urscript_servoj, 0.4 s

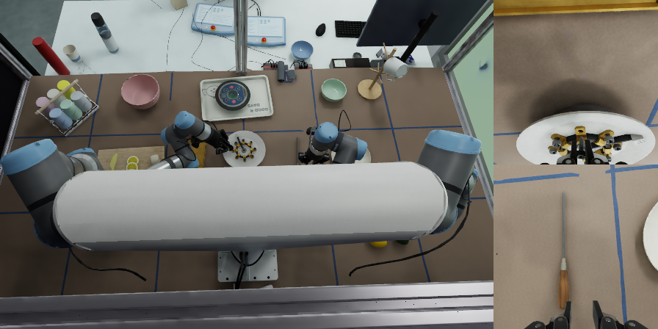R joints 34 -81 123 -92 112 70, 352 -302 142, 0 0 -100, -9 -100 0, 30. L joints -38 -128 -69 -155 -131 -169, 477 65 69, -7 -60 -79, 99 -12 0, 12. Camera -165 23 1438, 37 -2 -93, -4 -100 1
servoj([0.5967, -1.4053, 2.1387, -1.6099, 1.9533, 1.2183]) # right
rq_move(169) # right
servoj([-0.6662, -2.2359, -1.1983, -2.7016, -2.2813, -2.9444]) # left
rq_move(219) # left

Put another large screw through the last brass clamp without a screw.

servoj([-0.6613, -2.2434, -1.1781, -2.7165, -2.2763, -2.9463]) # left
rq_move(255) # left
